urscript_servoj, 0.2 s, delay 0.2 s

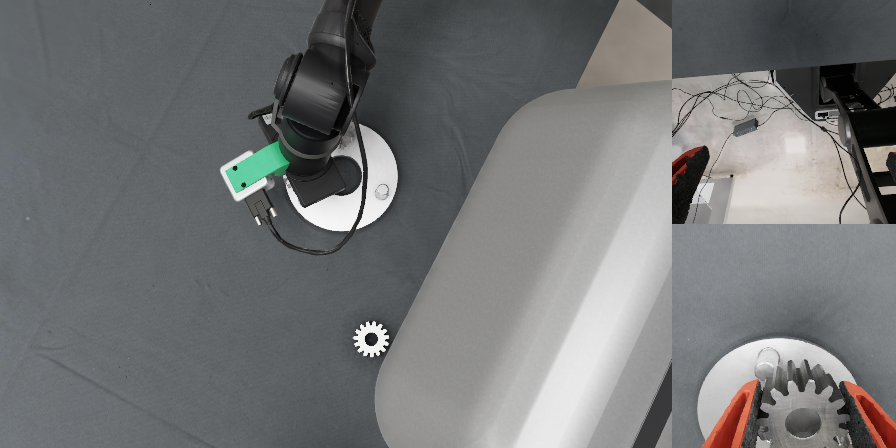R joints 15 149 -54 -34 -84 42, 333 -96 62, 11 16 -98, 81 -59 -1, 42. L joints -28 129 -19 -2 89 -101, 131 236 180, -29 1 -96, -13 -99 3, 97. Camera 211 56 924, 7 -14 -99, -90 -44 0
servoj([0.2639, 2.5951, -0.9397, -0.5860, -1.4660, 0.7394]) # right
rq_move(145) # right
servoj([-0.4918, 2.2591, -0.3400, -0.0376, 1.5537, -1.7659]) # left
rq_move(0) # left

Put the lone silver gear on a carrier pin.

servoj([0.2281, 2.6425, -0.9284, -0.6292, -1.4900, 0.7429]) # right
rq_move(255) # right
